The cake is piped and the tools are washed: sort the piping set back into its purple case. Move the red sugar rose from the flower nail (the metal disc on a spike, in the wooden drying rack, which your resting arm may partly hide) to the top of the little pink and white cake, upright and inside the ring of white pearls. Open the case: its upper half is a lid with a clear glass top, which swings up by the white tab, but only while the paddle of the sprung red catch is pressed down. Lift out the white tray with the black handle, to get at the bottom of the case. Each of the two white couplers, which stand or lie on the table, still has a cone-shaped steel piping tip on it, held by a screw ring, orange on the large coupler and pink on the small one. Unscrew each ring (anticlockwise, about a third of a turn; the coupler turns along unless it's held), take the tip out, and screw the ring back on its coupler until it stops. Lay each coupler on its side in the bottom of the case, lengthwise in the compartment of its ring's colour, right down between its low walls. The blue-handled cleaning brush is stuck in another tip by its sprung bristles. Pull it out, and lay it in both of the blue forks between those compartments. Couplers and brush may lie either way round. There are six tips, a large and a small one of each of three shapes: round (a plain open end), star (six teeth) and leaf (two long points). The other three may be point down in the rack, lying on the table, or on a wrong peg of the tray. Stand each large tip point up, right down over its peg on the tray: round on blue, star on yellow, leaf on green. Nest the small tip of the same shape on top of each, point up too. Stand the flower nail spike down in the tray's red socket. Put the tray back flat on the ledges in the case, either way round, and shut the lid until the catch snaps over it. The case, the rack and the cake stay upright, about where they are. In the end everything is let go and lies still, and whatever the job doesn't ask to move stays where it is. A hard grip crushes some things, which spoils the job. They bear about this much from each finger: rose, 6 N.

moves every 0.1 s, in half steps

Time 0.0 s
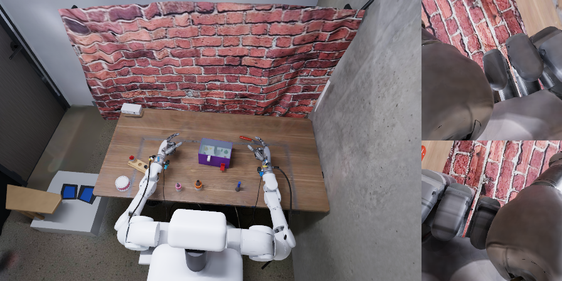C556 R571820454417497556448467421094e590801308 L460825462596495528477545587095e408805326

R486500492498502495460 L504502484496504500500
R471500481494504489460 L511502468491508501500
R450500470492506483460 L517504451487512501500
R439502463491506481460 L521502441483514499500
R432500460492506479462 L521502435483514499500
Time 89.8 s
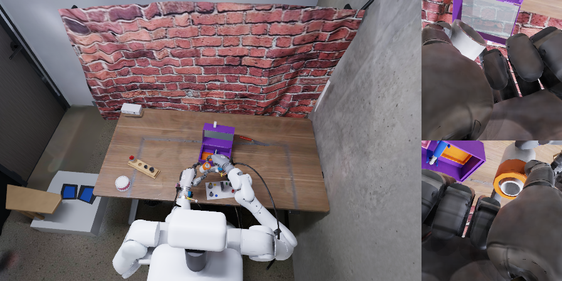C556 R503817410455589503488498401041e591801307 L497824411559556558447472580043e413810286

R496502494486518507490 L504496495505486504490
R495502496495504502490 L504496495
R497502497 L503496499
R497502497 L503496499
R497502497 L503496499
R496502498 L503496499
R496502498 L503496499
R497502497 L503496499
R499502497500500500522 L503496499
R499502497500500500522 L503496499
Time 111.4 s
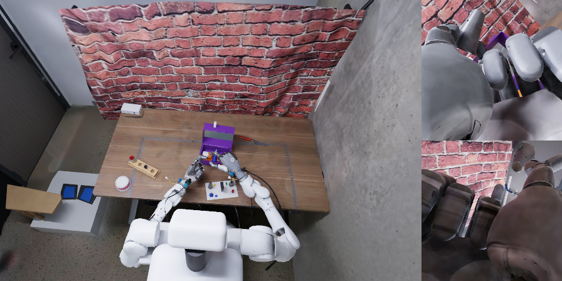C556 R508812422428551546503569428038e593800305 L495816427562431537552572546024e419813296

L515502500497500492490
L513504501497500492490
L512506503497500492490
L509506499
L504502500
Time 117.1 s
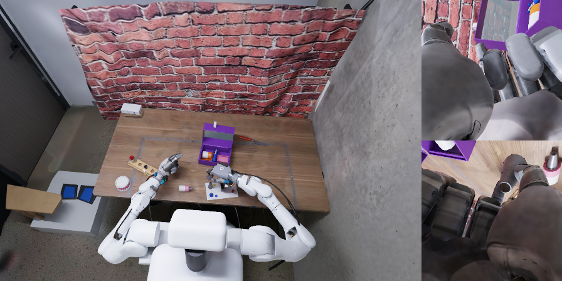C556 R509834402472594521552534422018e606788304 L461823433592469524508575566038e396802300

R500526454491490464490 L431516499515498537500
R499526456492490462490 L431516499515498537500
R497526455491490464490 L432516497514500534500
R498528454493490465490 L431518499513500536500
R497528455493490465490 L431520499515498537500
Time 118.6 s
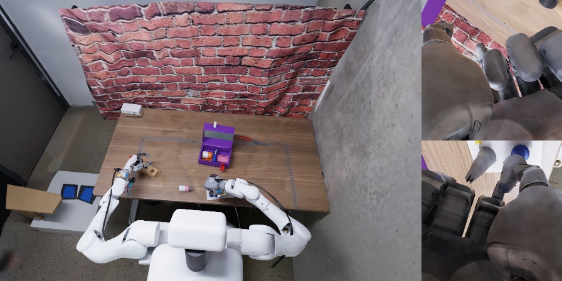C556 R510850387513599511568499426018e604789310 L414834432583548529457521588038e381786299

L441536495512498533500
L452532495510498528500
L463530495508498521500
L479526498505500513500
L489526500
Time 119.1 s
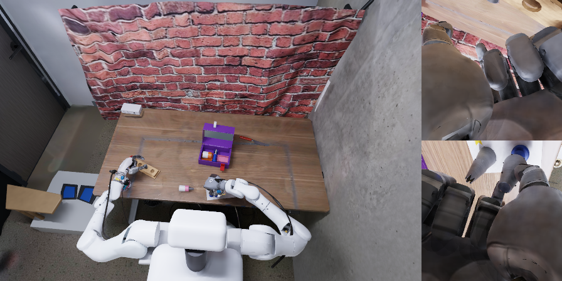C556 R510850387513599511567499426018e604789310 L404842431569563535454502589038e381786301

L494526500
L496522498501500503500
L496520498
L496516498
L496518498
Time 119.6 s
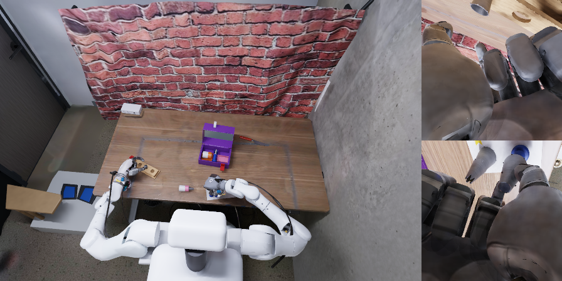C556 R510850387513599511567499426018e604789310 L402847431569564535454501589038e383788303

L498518499501498503500
L498512499
L500504500
hold
hold
R500510500 L502516501
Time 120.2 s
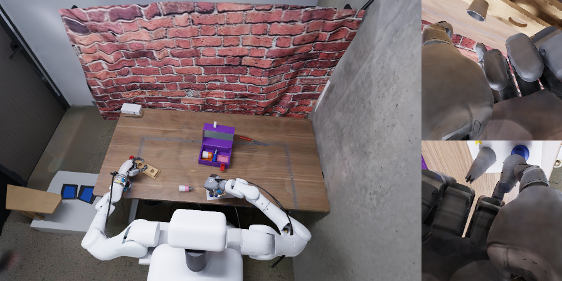C556 R510851387513599511567499426018e604790310 L402848431568564536453500588038e384790303

R500520500 L502528501
R499520497 L503530499
R497520497501498498490 L500524500
R498518499 L500520500
R497516497 L500520500
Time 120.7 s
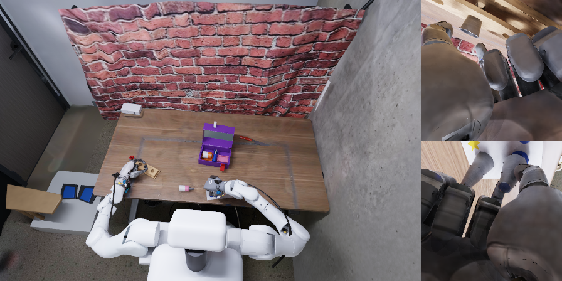C556 R510855388514598511568499426018e603791309 L403854431568564536453500588038e386793306

R499514497 L500518500
R499514497 L500516500
R499514497 L500516500
R499512497 L501514498
R497506497 L501508498
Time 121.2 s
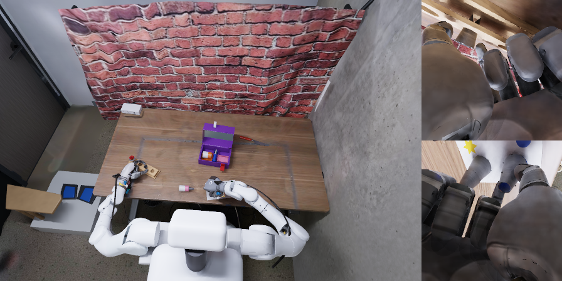C556 R510858387514598511568499426018e602791309 L403857431568564536453500588038e388794308

hold
hold
hold
L502502501500502500461
L502502501500502500461
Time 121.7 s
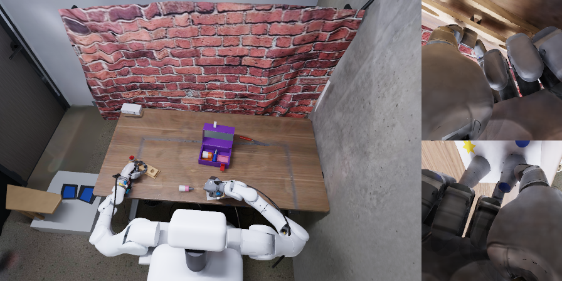C556 R510858387514598511568499426018e602791309 L403857431568564536453500588017e388794309

L500504500498500499486
L498502499498500499486
L499502497500500500486
hold
hold
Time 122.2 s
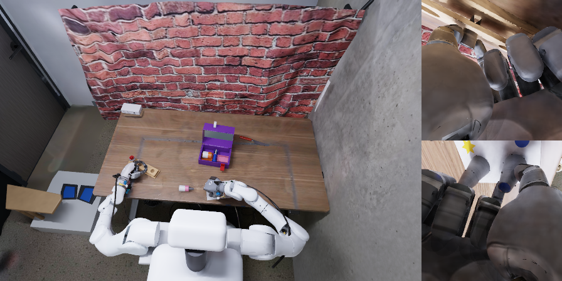C556 R510858387514598511568499426018e602791309 L403857431568564536453500588017e388794308

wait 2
R500500500499500497521 L500480500
R500500500499500497521 L500460500
R499498502500500500516 L519448495496498490490
L540446493492496479490
R502470501 L560460486486496472490
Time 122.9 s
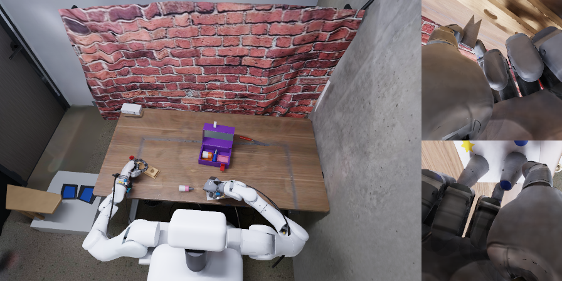C556 R510858387514598510568498427033e602791309 L407849430573559535450510586017e384790301

R502440501 L565468484485496470490
R501448509 L546480489491498481490
R503458514498506514500 L543482490492496479490
R505460513491510527500 L551476491486492470490
R512464523489514530500 L567474485484494465490
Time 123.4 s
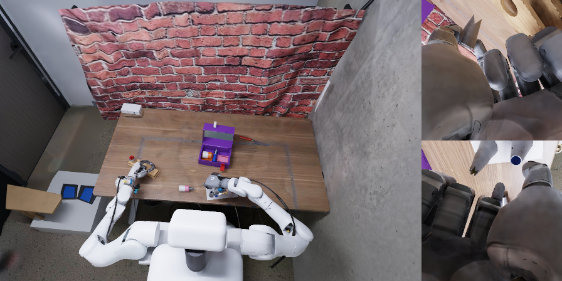C556 R509846388501600506565504424033e605788309 L419845427584544533451533580017e384789294

R514472523489516532500 L570470484484494465490
R516478520486516533500 L567472485484494465490
R516480520486514533500 L565470484484492465490
R513480521488514534500 L565472486484492465490
R513480521488514534500 L565470486484494465490
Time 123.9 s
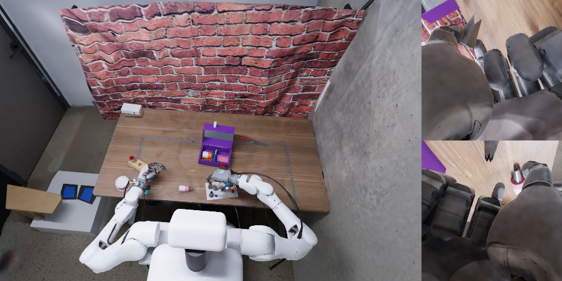C556 R510838392470595496552513416033e608786305 L435840423592521534460560570017e386790288

R514480519486514533500 L565470486484492465490
R514480519486514533500 L564470488484492467490
R512480518486514533500 L566472487484492467490
R510482517486514533500 L565470486484492465490
R509482519488516534500 L565472484484492465490
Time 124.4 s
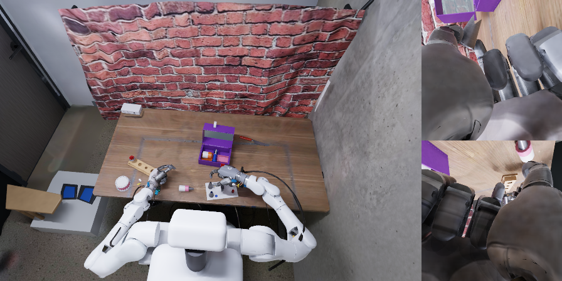C556 R512832397441581491537517409033e606788302 L450834420591498540477580556017e390795284

R510482517488514534500 L565474484484494465490
R509482515485514535500 L565474484484494465490
R508480517485514535500 L565472486484492465490
R506482516486514533500 L566470489484492465490
R506482516486514533500 L566470489484492465490
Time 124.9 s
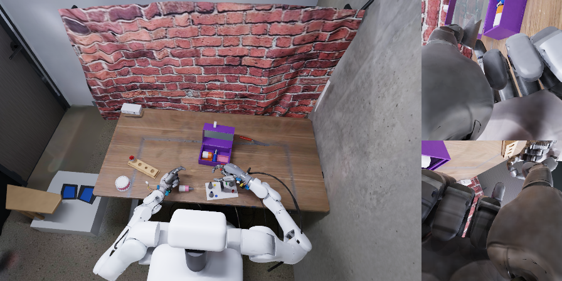C556 R513825401418557492520515403033e602793300 L465829416584478549500591541017e399800280

R505482513485512535500 L566470489484492465490
R505482513487512536500 L566470487484492465490
R505484513487514536500 L566470487484492465490
R503484512485514535500 L565470486484492465490
R503482512485512535500 L564470488484492465490
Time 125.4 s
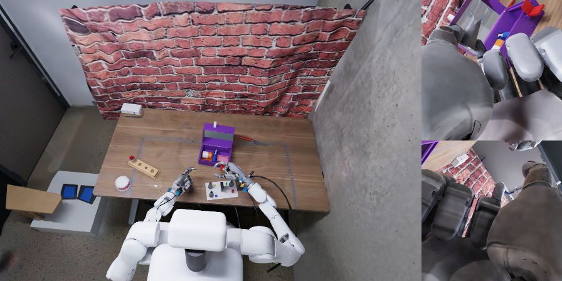C556 R514818406404527498504508400033e596799298 L480824412570463560526593527017e411806277

R503480512487512536500 L564472488483492464490
R500492504491506520500 L540480493492496479490
R486500503493504512500 L535480493493496482490
R478494506495504513500 L535480495490494478490
R472494504495504513500 L543480492490496476490
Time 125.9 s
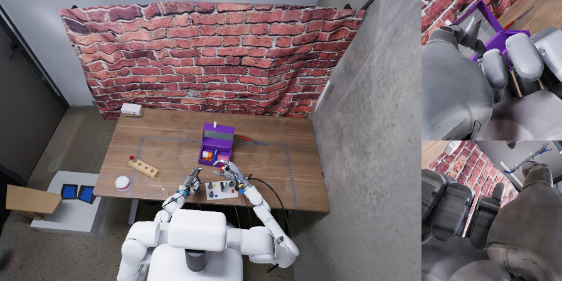C556 R512815408401510503497501400033e591802297 L491820410558456568545588519017e422809274

R485498500497502507500 L523486497497498488490
R492500499 L519490497496498490490
R496500500 L519490497494496489490
R496500500 L521488496494496489490
R496502500 L517488496495498491490
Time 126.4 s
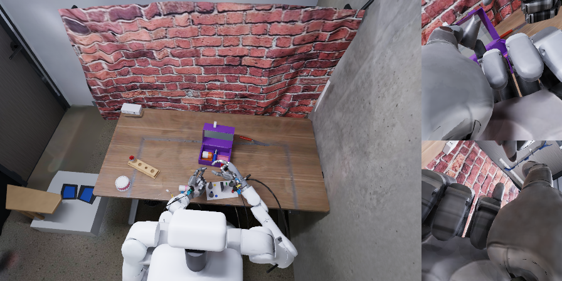C556 R511815408400508504496500400033e590803296 L496818409552454572552584516017e427810273

R496502500 L515490495497498492490
R494502500 L514492497497498492490
R496500500 L515494495497498492490
R496500498 L512494498497498492490
L505496498
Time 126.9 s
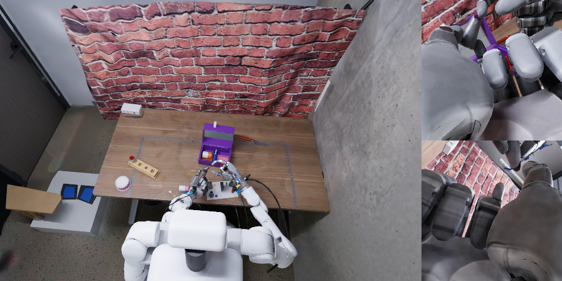C556 R510815408400508504496500400033e589804296 L499817408548452574557581515017e431810272

hold
hold
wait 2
R485500500501502498500
R474502500503506497500
R475500498
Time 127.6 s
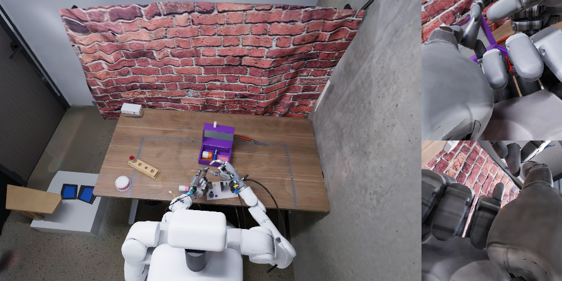C556 R507815408401509506494502400033e588804296 L499817408548452574558580515017e431810272

R481502499
R485500500
R485500500
R485500500
R485500500
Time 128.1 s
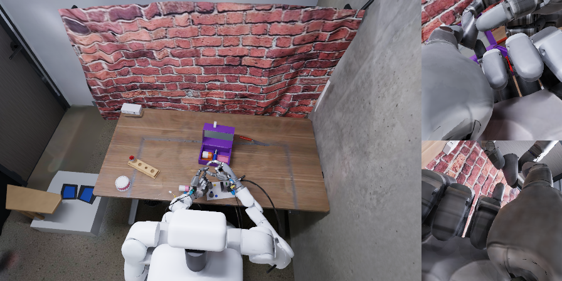C556 R503816408401509506494502400033e586805296 L499817408548452574558580515017e431810272

R487500501501502498500
R491500501
hold
hold
hold
hold
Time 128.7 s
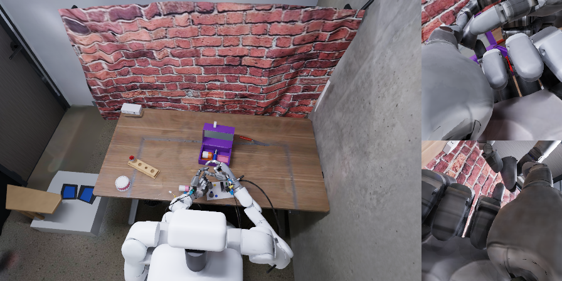C556 R501816408401510507493502400033e586806295 L499817408548452574558580515017e431810272

R500500500500500500465
R500500500500500500465
R500500500500500500490
R500500500500500500491
R500500500500500500491
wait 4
L500500500500500500533
L500500500500500500533
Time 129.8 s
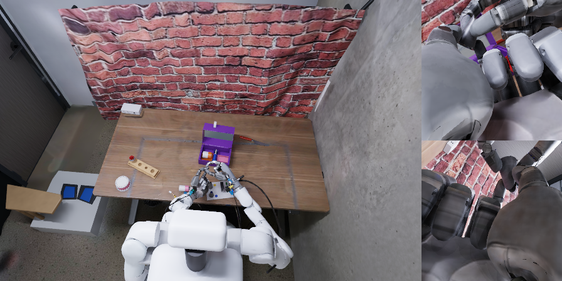C556 R501816408401510507493502400012e586806295 L499817408548452574558580514030e431810272

L500500500500500500523
hold
hold
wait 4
R509494499 L480512511
R520490500 L461522520501500503500
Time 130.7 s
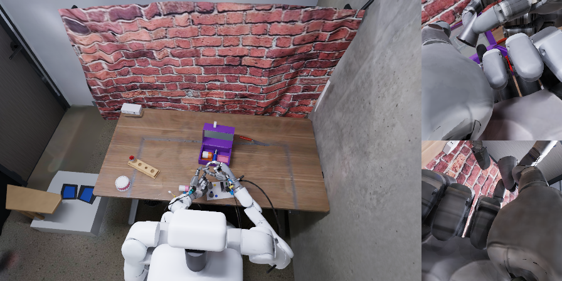C556 R502815408401510507493502400012e587805295 L497818409548452574558580514043e429810273

R542504498502496486491 L441524527505506515500
R555520497502492470491 L435516525509512525500
R563528501503490462491 L428510526512514533500
R557530498503490462491 L429506524513514536500
R556532500503490462491 L429504524513514536500
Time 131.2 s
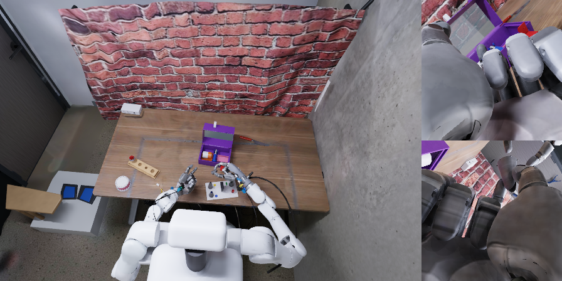C556 R515823406407537499502503400012e599796296 L482822414566461564539591515043e412808280

R555534499503490462491 L430504522513516536500
R556532500504490460491 L430504522513516536500
R556532500504490460491 L430504522513516536500
R556532502505490463491 L430504522513516536500
R554532501503490462491 L430504522513516536500
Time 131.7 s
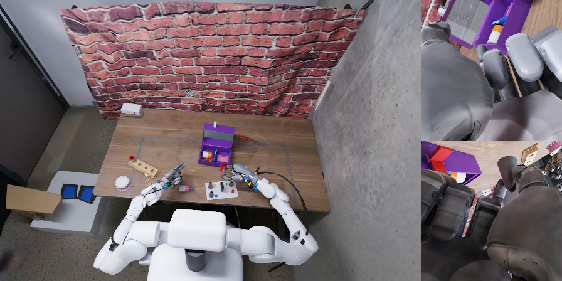C556 R529833405426566492514503401012e608786299 L466824418585479548512597521043e395799288

R556534500504490460491 L430504522513516536500
R556532500504490460491 L430506522511516535500
R549540501503490467491 L430506522511516535500
R543546501502492470491 L432504521513516536500
R524544499501496483491 L432504521514516534500
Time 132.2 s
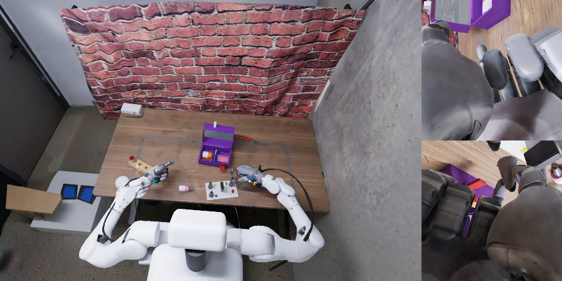C556 R540843404449585488522500402012e612780302 L451826422594500535488594531043e384789294

R508536501 L433506519512516533500
R499520502 L432510517509514534500
R501508503 L432510517511514535500
L433508515511516535500
L433510515509516534500
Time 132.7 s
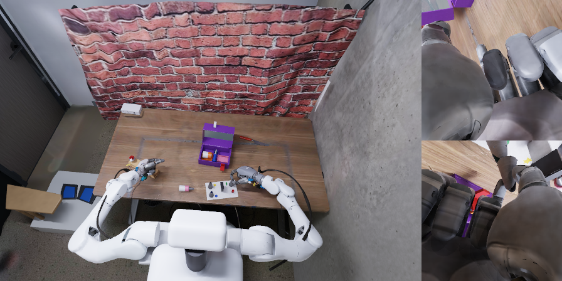C556 R541848404451586488522499403012e611782303 L433827426593529521464581546043e376776300

L434508518509516534500
L434510518511516535500
L435510516511516535500
L434510513509516534500
L433510515510516533500
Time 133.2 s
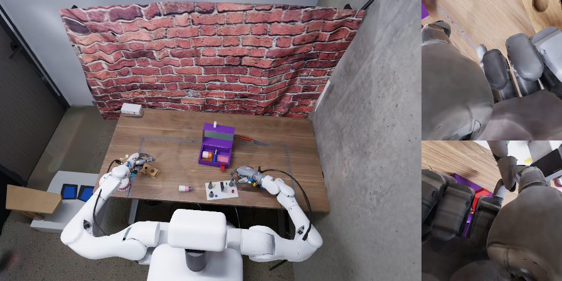C556 R541848404451586488522499403012e611782303 L417829431582556512450562560043e372766304

L432510517512514533500e498490506
L433512515511514535500e500500504
L437508515510516533500
L438504517510516533500
L434508518511516535500
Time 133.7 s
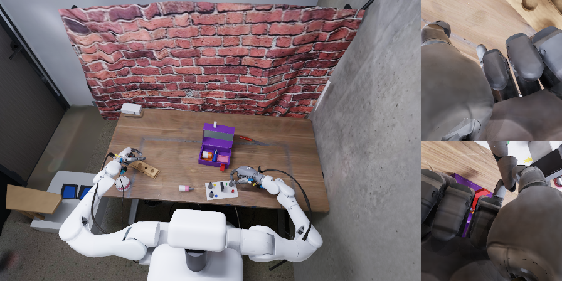C556 R541848404451586488522499403012e611782303 L401830435563578509444537574043e371763306

L434514513509516534500e503510503
L434516511509516534500e506522502
L438508517511514531500
L438506517513514531500
L459506511507508520500
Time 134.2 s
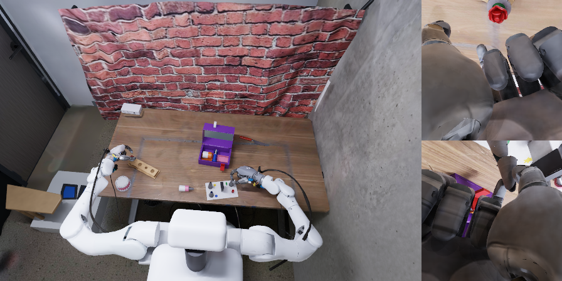C556 R541848404451586488522499403012e611782303 L386833439540591510447514584043e371763308

L465508507504508517500e506524502
L463506510507510520500e508530501
L461502514508508517500
L477500508504506510500
L487510505501502507500
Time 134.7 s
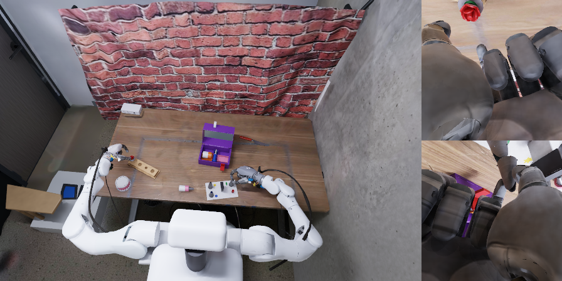C556 R541848404451586488522499403012e611782303 L378834440527596511452503588043e372767309

L496518505e510530502
L498520504501502503500e513536501
L502516505
L500512506501500503500
L498514506
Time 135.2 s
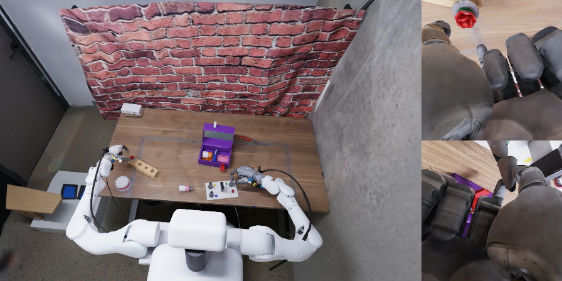C556 R541848404451586488522499403012e611782303 L378839441524596512453501588043e374771310

L498516504501502503500
L498512504
L499506502e505514498
Le505512498
hold
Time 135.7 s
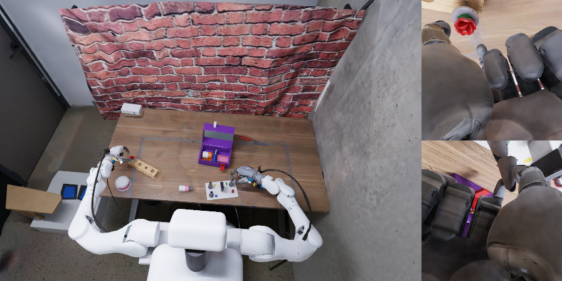C556 R541848404451586488522499403012e611782303 L378841441523597511454501589043e375773310

L498496504
hold
hold
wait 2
R502498501511500494491
R503496503523500488491
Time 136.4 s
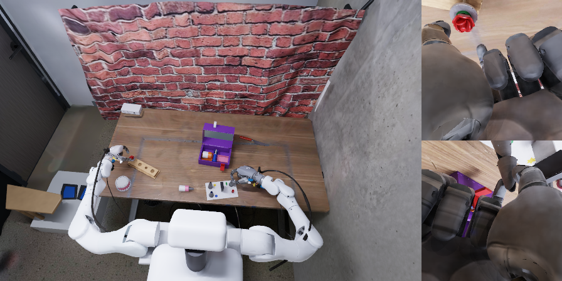C556 R542848405452588491522502403012e611781302 L377840442523597512453500588043e375773311

R500496500514500493491
R496496498
R500498500
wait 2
R503502499
R502506501
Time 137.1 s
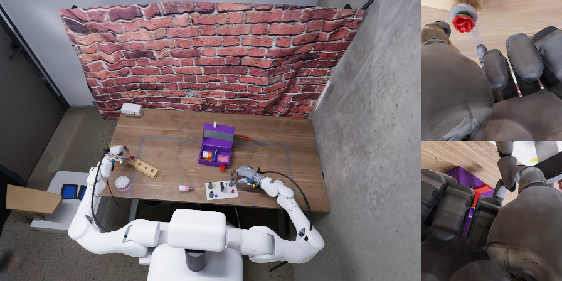C556 R542847405455589497522508403012e612781300 L377840442523597512453500588043e375773311

R500510500
R500512500
R500514500
R500514500
R500516500
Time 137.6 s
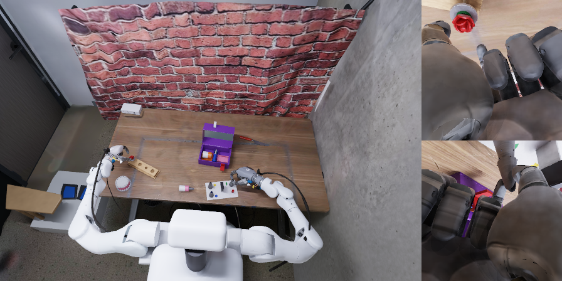C556 R542850405455589497522508403012e611782301 L377840442523597512453500588043e375773311

R500516500
R500510500
hold
hold
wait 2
L504514502
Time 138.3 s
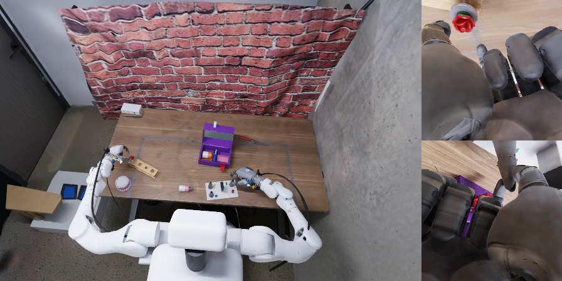C556 R542852405455589497522507403012e610783301 L377841442523597512453500588043e375773311

L505524504
L505526504
L503520503
L503516503
L504516502
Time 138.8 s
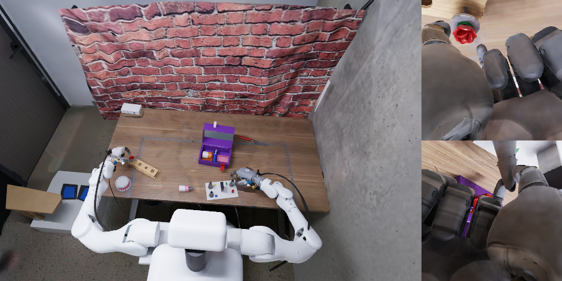C556 R542852405455589497522508403012e610783301 L378846443523597512453500589043e376776312

L504514502
L504514502
L503514503
L503510503
L502504501
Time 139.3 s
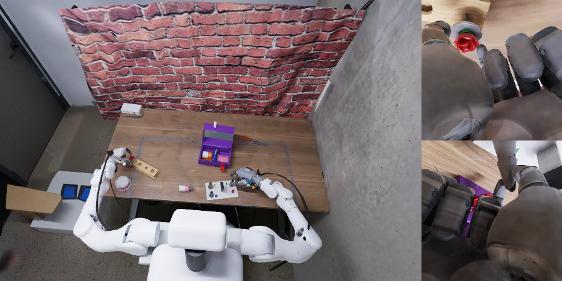C556 R542852405455589497522508403012e610783301 L379849443523597512453500589043e377778313

hold
hold
hold
L500500500500500500487
L500500500500500500487
L500500500500500500494
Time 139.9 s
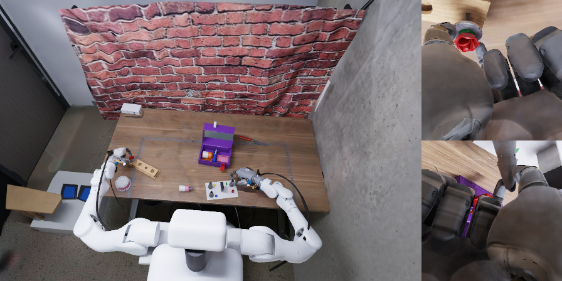C556 R542852405455589497522508403012e610783301 L379849443523597512453500589032e377778313

hold
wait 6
L500500500500500500495
L500500500500500500495
hold
hold
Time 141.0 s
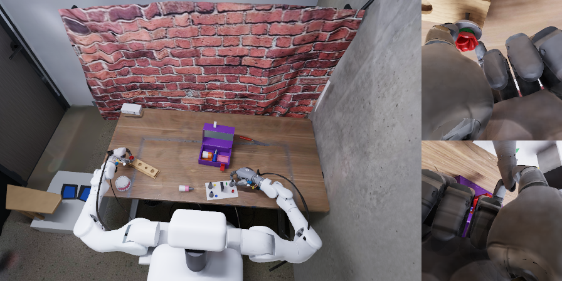C556 R542852405455589497522508403012e610783301 L379849443523597512453500589027e377778313

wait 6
L500492500
L500484500
L498476499
L498472499
L498482499
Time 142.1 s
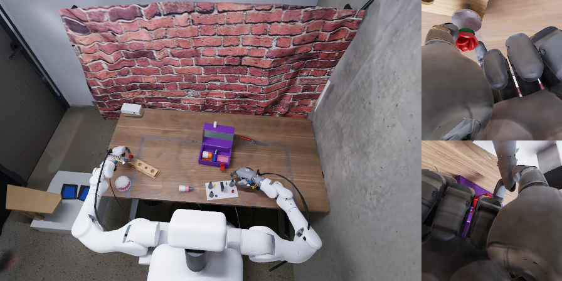C556 R542852405455589497522508403012e610783301 L379845443523597512453500588027e376776312

L500492500
hold
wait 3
R500500500500500500520 L497492492
R500500500500500500520 L494484482500502500500
R500500500500500500514 L490488463500508500500
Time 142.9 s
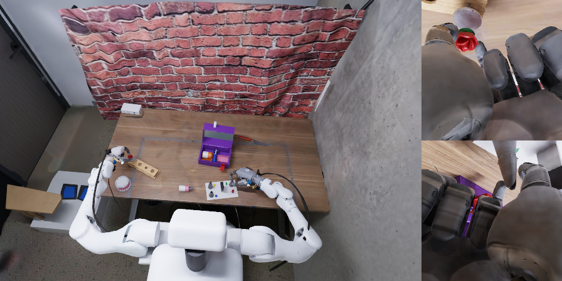C556 R542852405455589497522508403025e611782301 L379842441524596512455500589027e375774310

L486494446500510500500
R500476500 L479500437500510500500
R500452500 L479500437500510500500
R512438507502500494500 L479498437499510502500
R523438512502502490500 L479498437501510503500
